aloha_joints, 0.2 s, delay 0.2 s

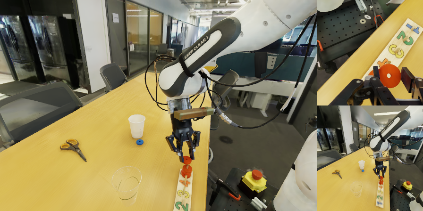R joints -7 -5 6 -143 13 109 16, 323 46 110, -46 24 -86, 43 90 2, 37. Camera 118 447 532, 60 -67 -44, -73 -68 4
[-0.130, -0.095, 0.108, -2.502, 0.236, 1.911, 0.273, 0.44]

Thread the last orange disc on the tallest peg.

[-0.139, -0.079, 0.102, -2.524, 0.200, 1.958, 0.260, 0.01]
